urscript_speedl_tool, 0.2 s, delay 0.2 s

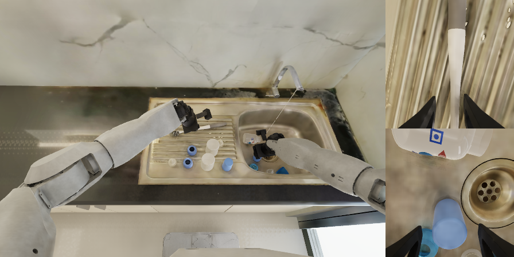R 361 936 384, 0 98 18, 98 -3 17, 61. L 10 801 464, 31 93 18, 24 11 -97, 30. Base. Head 0 60. Camera 812, 0 87 49, 100 0 0

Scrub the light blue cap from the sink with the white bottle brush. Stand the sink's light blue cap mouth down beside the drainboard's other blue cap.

speedl(in_tool([-0.004, -0.003, 0.018, 0.00, 0.00, 0.00]), a=5) # right
rq_move(80) # right
speedl(in_tool([-0.008, 0.008, 0.021, -0.01, 0.01, -0.01]), a=5) # left
rq_move(169) # left
set_base([0.000, 0.000, 0.00])
set_head([0.00, 0.00])
